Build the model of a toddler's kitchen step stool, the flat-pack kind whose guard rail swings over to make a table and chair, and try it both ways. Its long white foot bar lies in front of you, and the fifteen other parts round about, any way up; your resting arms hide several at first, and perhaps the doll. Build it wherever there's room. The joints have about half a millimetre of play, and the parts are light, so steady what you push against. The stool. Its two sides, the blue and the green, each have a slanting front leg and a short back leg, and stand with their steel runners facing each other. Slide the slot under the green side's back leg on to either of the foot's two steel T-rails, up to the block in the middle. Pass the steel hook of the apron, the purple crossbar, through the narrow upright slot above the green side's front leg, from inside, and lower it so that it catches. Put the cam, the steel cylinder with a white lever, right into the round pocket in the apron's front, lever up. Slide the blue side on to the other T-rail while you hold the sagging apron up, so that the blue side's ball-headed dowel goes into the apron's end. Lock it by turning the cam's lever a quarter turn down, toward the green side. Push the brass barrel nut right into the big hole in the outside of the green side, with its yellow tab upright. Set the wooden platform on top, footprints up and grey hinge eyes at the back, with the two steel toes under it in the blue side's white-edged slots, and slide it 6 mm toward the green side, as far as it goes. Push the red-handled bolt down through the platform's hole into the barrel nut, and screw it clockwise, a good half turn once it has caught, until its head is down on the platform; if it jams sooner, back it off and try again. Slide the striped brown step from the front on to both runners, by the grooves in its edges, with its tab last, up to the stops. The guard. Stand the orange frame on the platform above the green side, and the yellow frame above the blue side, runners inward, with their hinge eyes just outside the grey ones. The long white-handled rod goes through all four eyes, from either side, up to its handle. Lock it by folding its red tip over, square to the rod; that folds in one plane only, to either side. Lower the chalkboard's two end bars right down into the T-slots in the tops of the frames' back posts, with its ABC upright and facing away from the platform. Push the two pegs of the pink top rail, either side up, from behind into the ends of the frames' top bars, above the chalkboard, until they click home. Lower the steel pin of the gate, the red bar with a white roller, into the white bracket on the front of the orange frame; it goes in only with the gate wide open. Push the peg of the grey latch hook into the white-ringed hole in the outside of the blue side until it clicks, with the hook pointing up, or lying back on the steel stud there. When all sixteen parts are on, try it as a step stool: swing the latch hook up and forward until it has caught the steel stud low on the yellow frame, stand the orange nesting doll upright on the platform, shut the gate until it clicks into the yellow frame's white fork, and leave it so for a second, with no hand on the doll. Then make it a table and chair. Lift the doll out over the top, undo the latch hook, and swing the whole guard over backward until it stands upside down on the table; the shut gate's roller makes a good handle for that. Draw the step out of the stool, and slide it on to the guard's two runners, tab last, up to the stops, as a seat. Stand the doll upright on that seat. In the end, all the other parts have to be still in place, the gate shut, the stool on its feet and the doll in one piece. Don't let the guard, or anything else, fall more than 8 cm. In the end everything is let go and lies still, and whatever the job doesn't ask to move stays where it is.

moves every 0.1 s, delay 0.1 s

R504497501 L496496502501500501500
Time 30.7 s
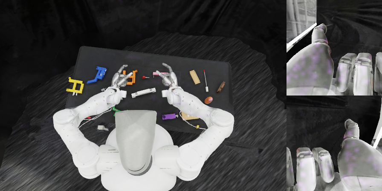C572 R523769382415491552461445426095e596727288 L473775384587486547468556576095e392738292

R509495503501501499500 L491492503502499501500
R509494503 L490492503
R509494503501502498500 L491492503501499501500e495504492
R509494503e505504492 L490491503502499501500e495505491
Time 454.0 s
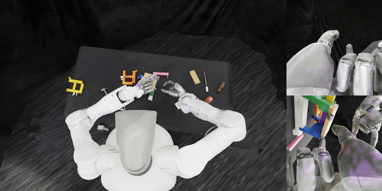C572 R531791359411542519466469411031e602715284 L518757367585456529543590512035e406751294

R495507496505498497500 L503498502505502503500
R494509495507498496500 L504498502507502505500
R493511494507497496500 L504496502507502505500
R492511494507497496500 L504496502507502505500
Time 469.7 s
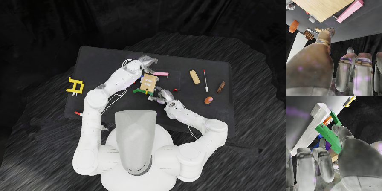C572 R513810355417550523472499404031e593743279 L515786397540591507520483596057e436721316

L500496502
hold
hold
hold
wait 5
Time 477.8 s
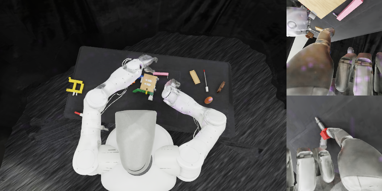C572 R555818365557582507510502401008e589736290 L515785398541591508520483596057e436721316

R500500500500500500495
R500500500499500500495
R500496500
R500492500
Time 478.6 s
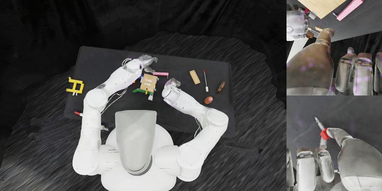C572 R555813365557582507510501401008e591734290 L515785398541591508520483596057e436721316

R501493501e503505495
R500493500
R500494501
R501497501
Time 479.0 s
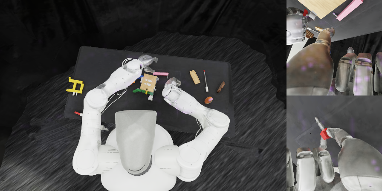C572 R555810365557582507510501401008e592734288 L515785398541591508520483596057e435721316

hold
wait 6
R497496499500500502495 L499495499
R495491499500499504495 L497489498
R494489499499499505495 L495487499
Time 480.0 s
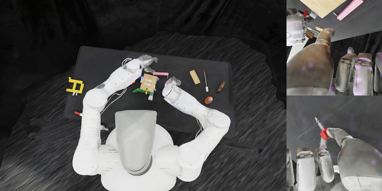C572 R554808365555583507511501401008e593734288 L515783397541591508520483596057e434720316

R494489500499499505495 L493488498499500501494
R493490499499499505495 L491489497498501501494
R493490499499499505495 L490489497
R493489500499499505495 L491490497498500501500
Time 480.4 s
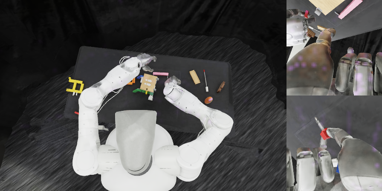C572 R552804364549587506512501401008e595732287 L512778396540591506521485596054e430716316

R493489500499499505495 L491490497
R493489499499499505495 L491489497499501500500
R494491499499500504495 L491491498498501500500
R494492500499500505495e501503497 L491497497498501501490
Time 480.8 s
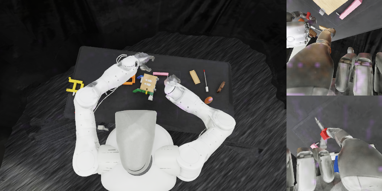C572 R548799364542591505513500401008e596730286 L508774395539592503522487597054e425713315

R493491499498499505495e502503496 L489503495499501501490
R492491498498499505495 L487506495499501501500
R492491499499499506495 L487505496498500501500
R492491499499499506495 L487505496
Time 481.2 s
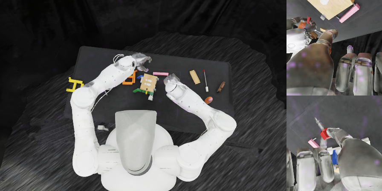C572 R546796364535594504515499401008e597731285 L504775393538592501523489597043e422712315

R492491499498499506495 L487505496498501501500
R493493500499499504495 L489504497
R495494500499499504495 L492507497499501501493
R494494499499499505495 L493512498499500501493
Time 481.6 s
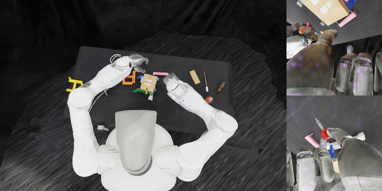C572 R543792363528596503516498401008e598730285 L499777392537593499524492597041e419712314

R494493500499499504495 L493514498
R493494499499499504495 L493513498
R493494499499499505495 L493513497500501501500
R494494499499499505495 L493513497
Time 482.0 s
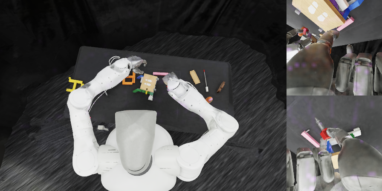C572 R540790363522598502518498402008e598729284 L496782391536593498524493597036e418714314

R494494500499499504495 L493512498499500501500
R493494500499499504495 L493513498
R495495500500500503495 L496509498
R495495499499500504495 L496510499
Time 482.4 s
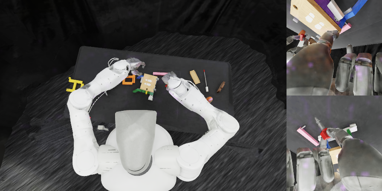C572 R537788363516599501519498402008e598729284 L494787391535594497524494597036e417716313

R494495499499499505495 L496512499500501501500
R493495499499499505495 L496514498
R493495499499499505495 L497514498
R493494499499499505495 L496514498
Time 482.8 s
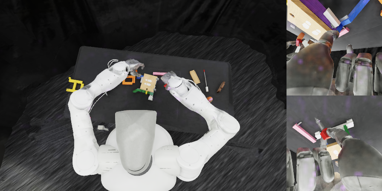C572 R535785362509600500521498402008e599728284 L492792390534594497525494597036e418718313

R493494499498499505495 L496514498499500500500
R493495499498499505495 L496514498
R495496500499499504495 L497510498
R492495500499499505495 L498508499
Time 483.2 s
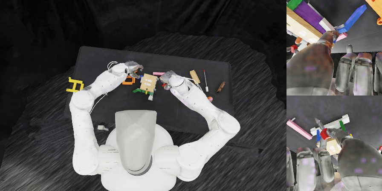C572 R532783362502600498522497403008e599728284 L490797390534594496525495597036e418720313

R489493499499499508495 L498508500500501501500
R488493498498498509495 L499509499
R489493498498498508495 L499508499
R491495499498499506495 L499506499
